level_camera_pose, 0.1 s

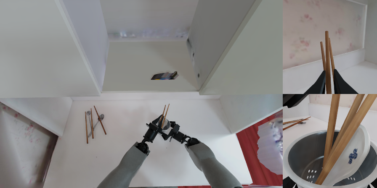R 135 889 315, -82 9 57, 57 1 82, 76. L 119 764 329, 56 -20 80, 82 2 -57, 12. Base. Camera 943, 0 84 54, 100 0 0
R534722329418509557557501582076 L530691332556480580582502443012 B500500500

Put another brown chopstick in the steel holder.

R534722329418509557557501582063 L530691332556480580582502443026
